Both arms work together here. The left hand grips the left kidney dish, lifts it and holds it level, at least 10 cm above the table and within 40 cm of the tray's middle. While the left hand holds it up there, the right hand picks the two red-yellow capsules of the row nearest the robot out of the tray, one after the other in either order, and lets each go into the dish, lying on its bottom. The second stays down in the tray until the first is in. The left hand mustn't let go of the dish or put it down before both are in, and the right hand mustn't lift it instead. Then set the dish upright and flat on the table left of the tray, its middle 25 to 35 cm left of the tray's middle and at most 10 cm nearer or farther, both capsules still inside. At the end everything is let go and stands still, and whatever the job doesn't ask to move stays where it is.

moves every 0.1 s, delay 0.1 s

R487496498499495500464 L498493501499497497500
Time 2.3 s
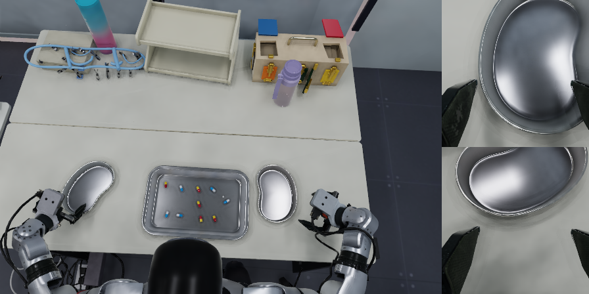C565 R559730313444574538551495586082e564696255 L393735321524564573591511460082e409702253

R473491496499491501464 L495487501498495494500
R453488494498484502476 L492484502496491490460
R440486492497479502495e504486505 L491484503495489487460
R432489490496477502500e503487512 L488490502493486484460
R430494488496476503500 L487493502493485483479
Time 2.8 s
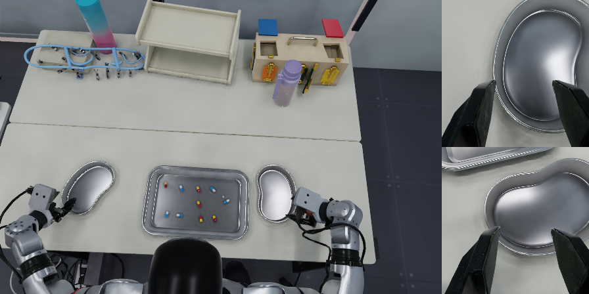C565 R544726312437574526534496594046e564695256 L390731323523565572595499470043e408699256

R430502487496477504500 L486498501492485483491
R434506488496477503500 L486501500491486483500
R439512487496477501500 L485503499491486484500
R444516488497477500500e484510533 L484506497490486484500
R449521488497477499500e481510532 L488508494491490490500
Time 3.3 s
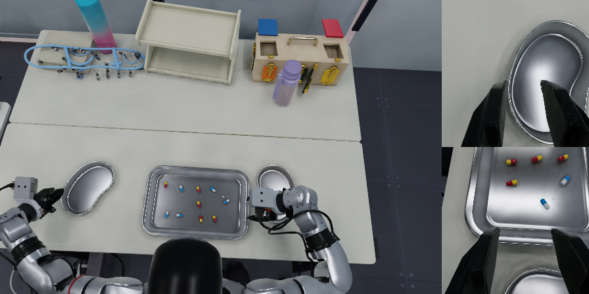C565 R512726310429571497496499600046e560697269 L384727327525565571595471493029e407693266

R451524488498477499500 L492509491493495496500
R459524490498481500500 L497508491495499501500
R469521492499485499500 L498502496
R484513496500491499500
R493506498500495499500 L498498500
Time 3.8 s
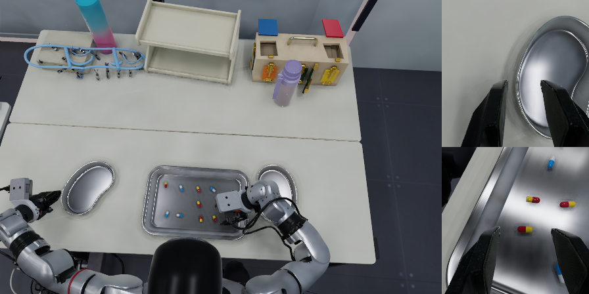C565 R495734307432570478470501595046e553701279 L383730324525569568594467499029e408691270

R498501500 L498498500
R497499500 L499498500
R497498500 L498498500
R497498501 L499498500
R497498501 L498498500
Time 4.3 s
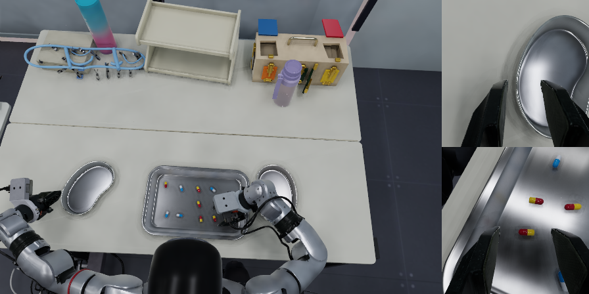C565 R496735307433571477470502595046e552702280 L383730324525569568594467499029e408691270

R497498501 L498499500
R497498500 L498498501
R497498500 L498499500
R498499500
R498499500 L498499499
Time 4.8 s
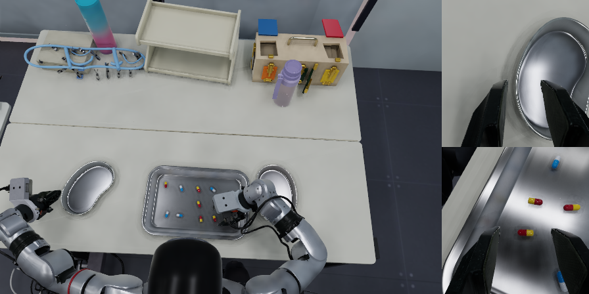C565 R495734307433571477469502595046e551702280 L383730324525568569594467499029e408691270

R498499500
R498499500
R498499500 L499507504499500503500
R498499500 L500514507498501504500
R498499500 L502519507498501504500
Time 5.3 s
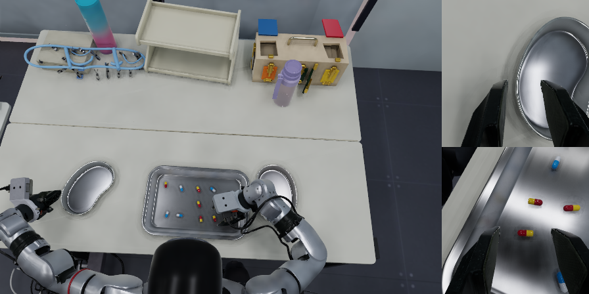C565 R495734307433571477469502595046e551702280 L383730326525568569595468498029e408692270

L502523502496500503500
L503519499497500502500
L502515500
L502508500
L501504501
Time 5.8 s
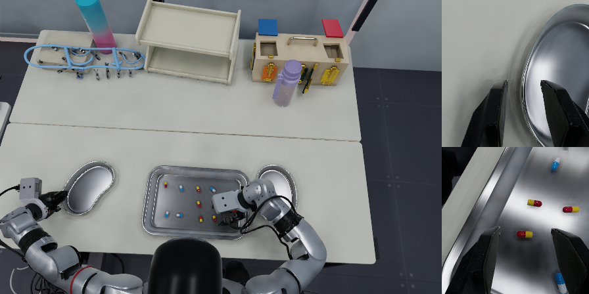C565 R495734307433571477469501595046e551702280 L384737327523570567595470499029e409694272

L500502500500501501471
L501501501500501501471
L501502501500501501485
L501502500
L501502500
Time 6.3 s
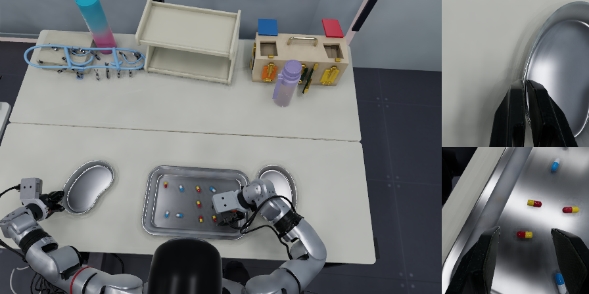C565 R495734307433571477469501595046e551702280 L384737327523570568596471498004e409694271

L501502500
L501490500
L501478500
L507459501499504500496
L513446504501507500496
L532450503501511498496
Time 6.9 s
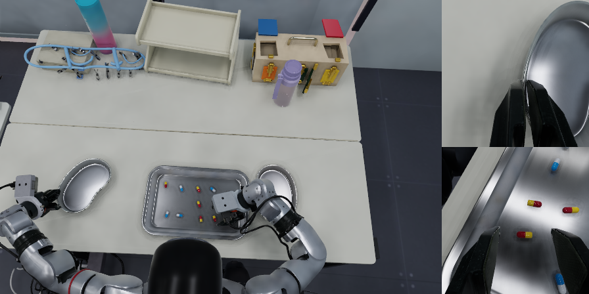C565 R495734307433571477469501595046e551702280 L384729326522572566596473497004e408692269

L546460503501513498497
L559469504501514498497
L561472506502513499497
L562477504502513499497
L562481503501513499497
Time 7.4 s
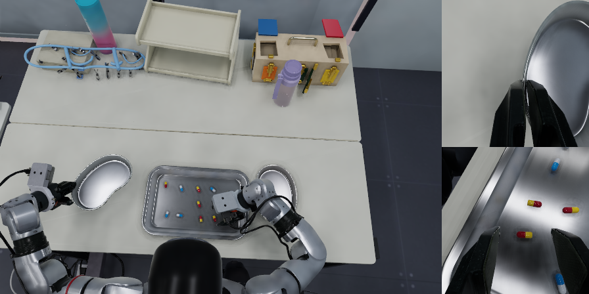C565 R495734307433571477469501595046e551702280 L404715326535572560594471480004e406689265

L558482502501512499497
L555484501501511499497
L544490499499509500497
L539492497499509498497
L524494499500505498497
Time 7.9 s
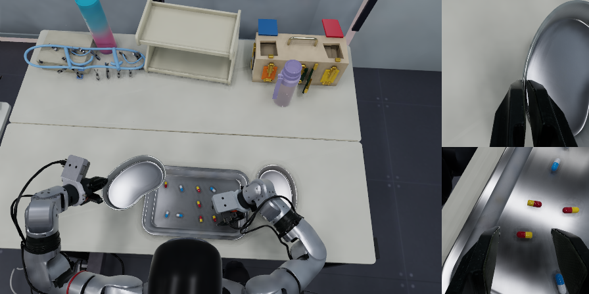C565 R495734307433571477469501595046e551702280 L428708326544571554589472463004e407689268

L512497500
L503498501
L500498502
L500498501
L499498502
